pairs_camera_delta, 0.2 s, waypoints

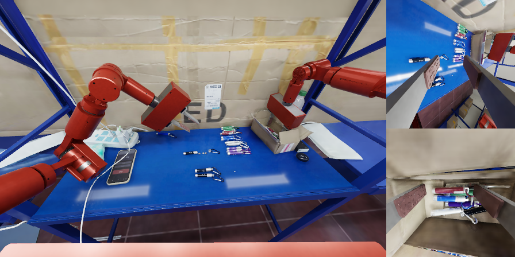R 424 4 682, 16 65 74, 21 71 -67, 84. L -6 -13 518, 66 40 64, 71 -62 -34, 42. Base. Head 0 38. Camera 462, 0 -79 -62

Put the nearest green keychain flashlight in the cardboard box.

R: rotation rx=+0.4 ry=+0.1 rz=+0.1 grip=-2 | L: position x=+0 y=+0 z=+0 rotation rx=+0.0 ry=-0.2 rz=+0.1 grip=-1 | base forward=+0 left=+0 turn_left=+0.0 | head pan=+0.0 tilt=-0.2
